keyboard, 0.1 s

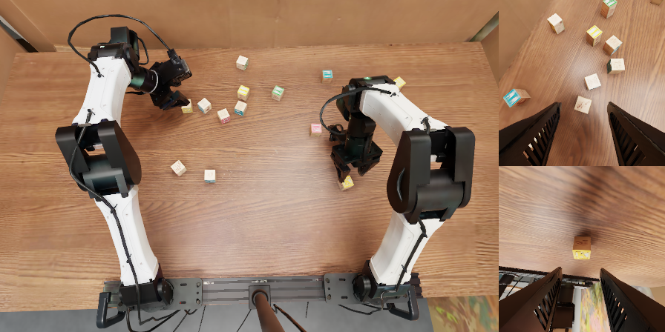R 273 721 222, 11 88 -47, 96 3 28, 55. L -194 697 461, 53 81 25, 42 0 -91, 61. Camera 790, 0 95 32, 100 0 0

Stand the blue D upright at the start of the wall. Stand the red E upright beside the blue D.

L> f3 s2
